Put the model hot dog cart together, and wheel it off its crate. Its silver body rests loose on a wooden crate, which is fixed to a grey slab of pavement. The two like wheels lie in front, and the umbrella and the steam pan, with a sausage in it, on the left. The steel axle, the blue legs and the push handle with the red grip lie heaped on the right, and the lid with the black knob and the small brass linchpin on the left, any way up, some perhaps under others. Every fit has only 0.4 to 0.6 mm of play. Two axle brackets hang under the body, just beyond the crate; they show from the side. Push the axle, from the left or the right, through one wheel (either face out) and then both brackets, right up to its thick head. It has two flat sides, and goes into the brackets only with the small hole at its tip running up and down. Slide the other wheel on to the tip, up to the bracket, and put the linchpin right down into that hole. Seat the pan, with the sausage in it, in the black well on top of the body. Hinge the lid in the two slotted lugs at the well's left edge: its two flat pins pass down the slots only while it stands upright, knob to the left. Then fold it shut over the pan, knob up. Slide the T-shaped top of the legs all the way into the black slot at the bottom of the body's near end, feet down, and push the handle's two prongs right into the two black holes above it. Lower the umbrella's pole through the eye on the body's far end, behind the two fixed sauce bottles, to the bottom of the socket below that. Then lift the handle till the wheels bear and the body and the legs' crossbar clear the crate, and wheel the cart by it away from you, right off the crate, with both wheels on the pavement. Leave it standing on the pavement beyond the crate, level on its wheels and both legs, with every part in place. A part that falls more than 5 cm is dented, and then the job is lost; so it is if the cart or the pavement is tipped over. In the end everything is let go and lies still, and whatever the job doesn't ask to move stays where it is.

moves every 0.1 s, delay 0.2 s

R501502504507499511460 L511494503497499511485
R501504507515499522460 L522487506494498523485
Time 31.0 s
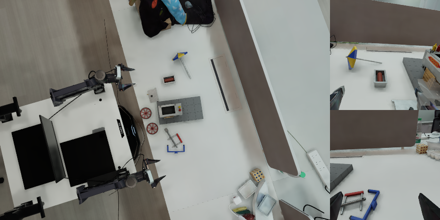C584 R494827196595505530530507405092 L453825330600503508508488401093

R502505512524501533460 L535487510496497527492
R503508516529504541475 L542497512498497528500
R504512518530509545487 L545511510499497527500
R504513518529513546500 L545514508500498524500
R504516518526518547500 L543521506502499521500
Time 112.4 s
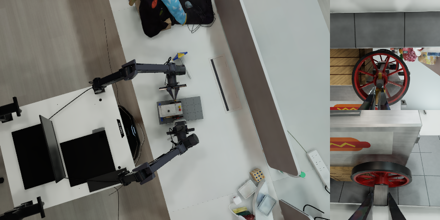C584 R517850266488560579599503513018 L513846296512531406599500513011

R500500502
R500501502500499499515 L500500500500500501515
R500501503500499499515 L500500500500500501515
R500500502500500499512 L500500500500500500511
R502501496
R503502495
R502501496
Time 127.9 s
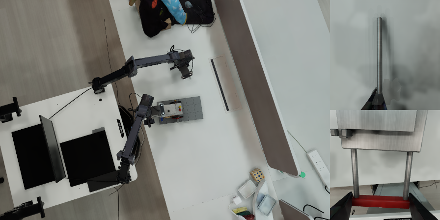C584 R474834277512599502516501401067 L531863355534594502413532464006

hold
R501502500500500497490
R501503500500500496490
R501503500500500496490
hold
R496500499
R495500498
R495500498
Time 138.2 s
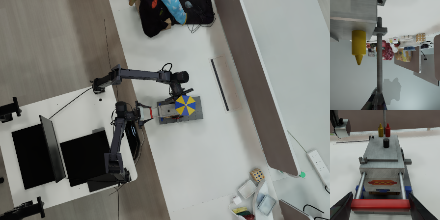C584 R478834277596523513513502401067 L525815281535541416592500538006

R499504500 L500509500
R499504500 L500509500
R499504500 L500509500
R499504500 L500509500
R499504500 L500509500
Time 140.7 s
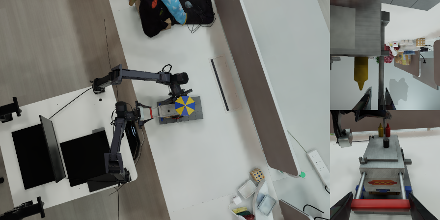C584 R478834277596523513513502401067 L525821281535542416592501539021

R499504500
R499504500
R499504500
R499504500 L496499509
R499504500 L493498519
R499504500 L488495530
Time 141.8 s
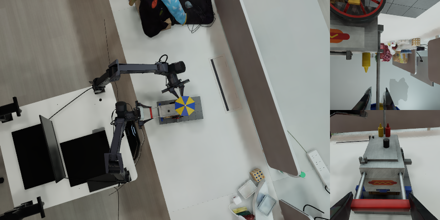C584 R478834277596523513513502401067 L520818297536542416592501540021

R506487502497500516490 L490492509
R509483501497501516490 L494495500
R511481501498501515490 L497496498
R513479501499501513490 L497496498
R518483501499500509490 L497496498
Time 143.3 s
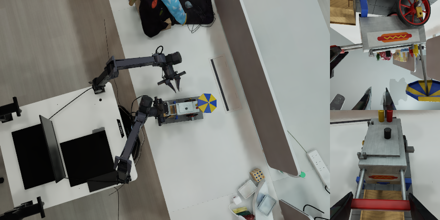C584 R506830281581558511513500401067 L516815305536542416592500539021

R510494501504503481490
R506491500504503482490
R504491500504503482490
R503493500504504484490
R502496501504503485490
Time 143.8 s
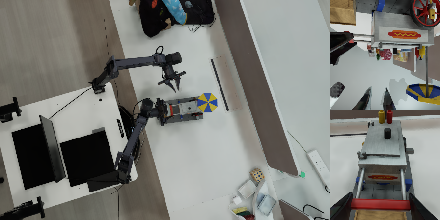C584 R509835281591540513514500401067 L516815305536542416592500539021

R502496500503503490490
R503496500502502495490
R502497500
R502497500
R503497500
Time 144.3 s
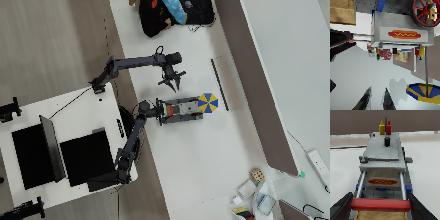C584 R509835281596527513513500401067 L516815305536542416592500539021

R502497500
R502497500
R502497500
R502497500
R501498500
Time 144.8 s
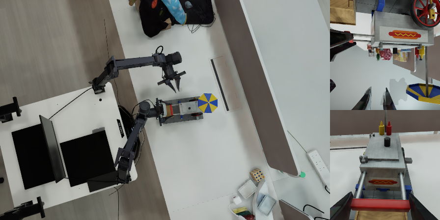C584 R509835281596526512513500401067 L516815305536542416592500539021

R501498500
R501498500
R501498500
R501498499
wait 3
R500499500501500500522
R500499500501500500522
R500499500501500500517
hold
R498500501
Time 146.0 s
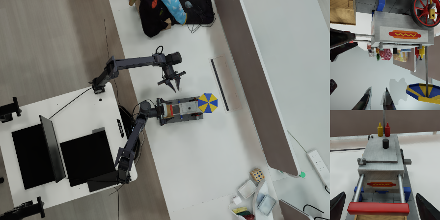C584 R510835281596525511512501401086 L516814305536542416592500539021

R498500501
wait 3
R485493498
R471487496
R467485495
R473488493499502500500
R487495493498502500500
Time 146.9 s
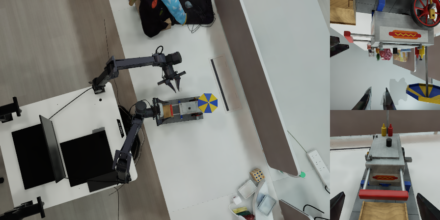C584 R503831281596526514514501401087 L516814305536542416592500539021

R496498495
R502498497
R502498497
R502498497
R501499498
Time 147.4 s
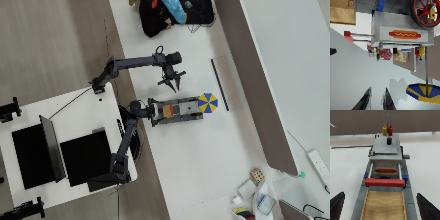C584 R497830280596526513514500401087 L516814305536542416592500539021

R501499499
hold
hold
hold
hold
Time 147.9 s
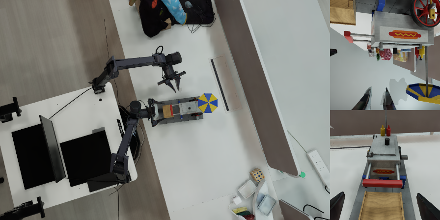C584 R498829280596526512513500401087 L516814305536542416592500539021

hold
hold
hold
hold
hold
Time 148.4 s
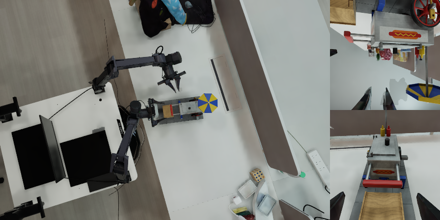C584 R498829280596526512512500401087 L516814305536542416592500539021

hold
hold
hold
hold
hold
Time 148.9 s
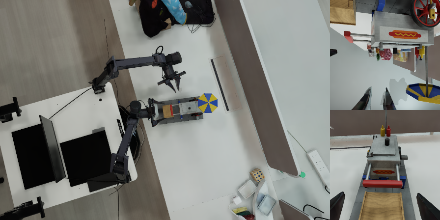C584 R498829280596526512512500401087 L516814305536542416592500539021

done
